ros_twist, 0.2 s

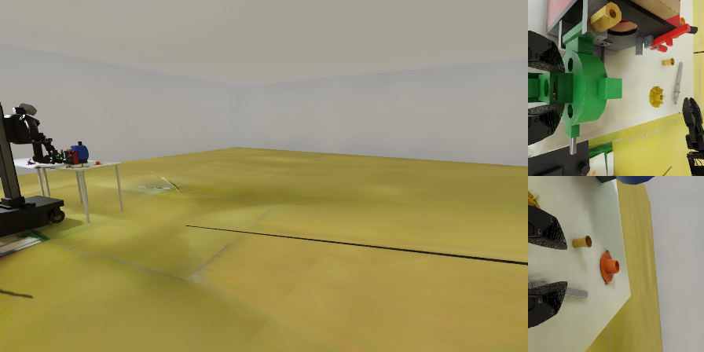R 247 -446 77, 96 -8 -26, -10 -99 -8, 41. L 318 26 125, -5 -71 -71, -100 6 0, 38. Camera -1644 -3842 562, 90 38 -21, 39 -92 0

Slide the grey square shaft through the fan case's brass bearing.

right_twist: {linear: {x: -0.101, y: -0.025, z: -0.119}, angular: {x: -0.16, y: 0.14, z: -0.72}}
right_gripper: {position: 0.042}
left_twist: {linear: {x: 0.000, y: 0.000, z: 0.000}, angular: {x: 0.00, y: 0.00, z: 0.00}}
left_gripper: {position: 0.000}
